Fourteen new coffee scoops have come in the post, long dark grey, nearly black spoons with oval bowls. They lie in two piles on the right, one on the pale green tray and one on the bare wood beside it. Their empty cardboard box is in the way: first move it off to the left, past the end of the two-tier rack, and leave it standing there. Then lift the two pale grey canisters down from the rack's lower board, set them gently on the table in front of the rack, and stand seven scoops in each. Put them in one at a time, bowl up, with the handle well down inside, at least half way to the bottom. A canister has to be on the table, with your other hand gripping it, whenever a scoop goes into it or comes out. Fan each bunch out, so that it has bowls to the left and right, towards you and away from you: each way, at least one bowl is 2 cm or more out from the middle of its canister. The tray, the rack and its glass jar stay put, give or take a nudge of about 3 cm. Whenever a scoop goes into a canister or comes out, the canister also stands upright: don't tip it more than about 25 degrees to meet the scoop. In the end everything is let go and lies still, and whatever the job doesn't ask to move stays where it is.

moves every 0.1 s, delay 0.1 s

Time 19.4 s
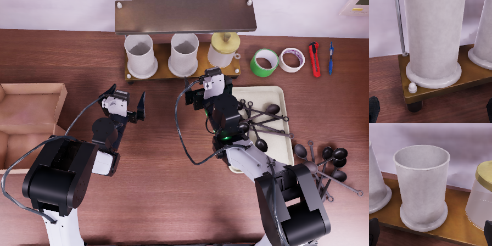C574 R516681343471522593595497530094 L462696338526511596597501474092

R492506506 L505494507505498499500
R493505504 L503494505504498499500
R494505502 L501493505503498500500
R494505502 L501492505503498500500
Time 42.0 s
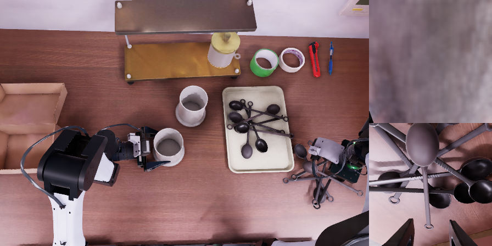C574 R617694273522597490549498587033 L494705292600505508508501400084

R499507496496499500500
R500503499
hold
hold
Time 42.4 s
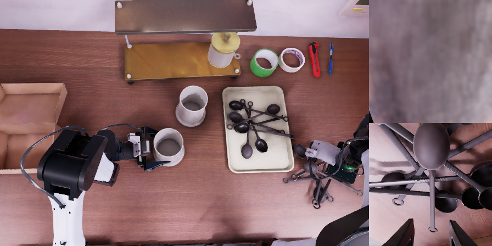C574 R617697272522597486548502588033 L494705292600505508508501400084

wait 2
R498514499
R497524498
R495530495
R495524495
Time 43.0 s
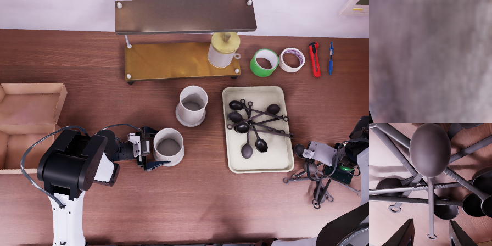C574 R617703272522597486548501588033 L494705292600505508508501400084

R497518497
R499515500
R499513500
R499512499
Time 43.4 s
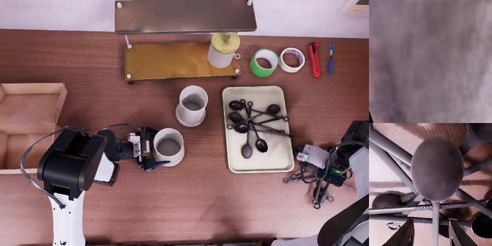C574 R616708271522597486548502588033 L494705292600505508508501400084

R499510500
R499509500
R499507500
R500505502
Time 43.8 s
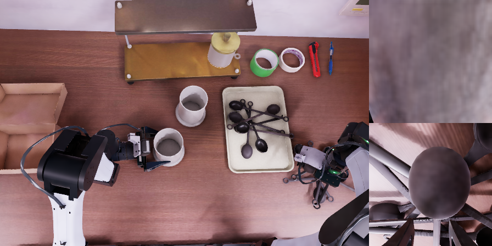C574 R616712271522597486548502588033 L494705292600505508508501400084

R502504505
R502503505
R502500505
R502498505
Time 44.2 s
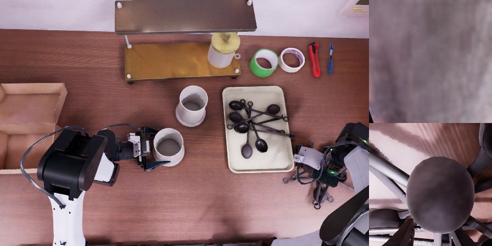C574 R616714271521597485548503588033 L494705292600505508508501400084

R503498505
R503498505
R502498505
R502498505
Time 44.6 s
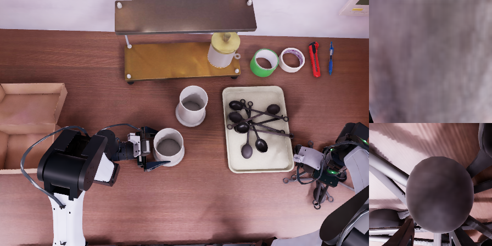C574 R616714271521597485548503588033 L494705292600505508508501400084

R502498505
R502498504
R501498503
R500499502
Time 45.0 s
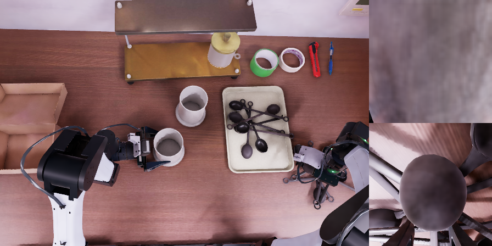C574 R616713272522597485548503588033 L494705292600505508508501400084

hold
hold
hold
hold
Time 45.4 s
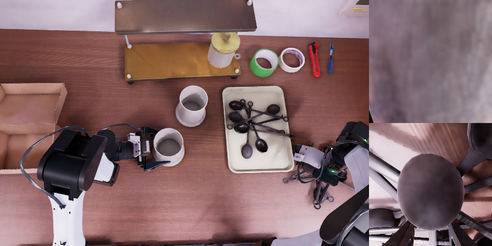C574 R617713272522597486548502588033 L494705292600505508508501400084

R500499500501500500467
R500499500501500500467
R500499500501500500489
R500499499500500500489
